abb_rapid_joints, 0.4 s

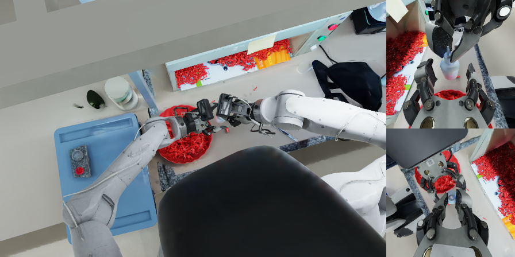R joints -55 -9 37 -131 -26 -4 33, 343 -160 212, 41 58 -71, 82 -57 0, 17. L joints 35 -72 -7 -74 53 -34 10, 339 -159 169, -8 -96 -25, -100 9 0, 74. Camera 192 16 1040, 17 -7 -98, -39 -92 0
T_ROB_R: MoveAbsJ [-54.5,-9.0,36.8,-130.6,-25.5,-4.5,32.6], vmax, fine, tool0;
T_ROB_R: g_MoveTo 17.2;
T_ROB_L: MoveAbsJ [35.1,-72.0,-7.4,-73.8,53.2,-33.6,9.5], vmax, fine, tool0;
T_ROB_L: g_MoveTo 74.4;

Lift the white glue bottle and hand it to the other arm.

T_ROB_R: g_MoveTo 0.0;
T_ROB_L: MoveAbsJ [35.0,-73.1,-7.2,-72.7,53.3,-33.4,9.2], vmax, fine, tool0;
T_ROB_L: g_MoveTo 20.4;
